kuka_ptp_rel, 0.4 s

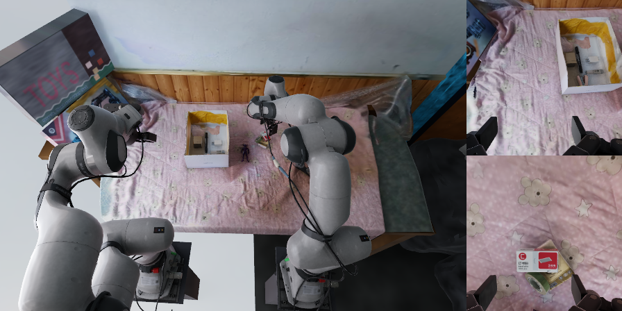R joints 12 40 0 -92 1 131 72, 681 -162 90, 0 0 -100, -88 -48 0, 88. L joints 7 -63 5 -162 -3 127 10, 351 356 398, 47 -3 -88, 0 -100 4, 89. Camera -194 -16 1157, 55 2 -84, 5 -100 1

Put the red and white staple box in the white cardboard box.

R: PTP_REL {A1 -0.24, A2 0.27, A3 -0.04, A4 0.04, A5 0.00, A6 0.21, A7 -0.75}
R: GRIP(89.2)
L: GRIP(89.2)
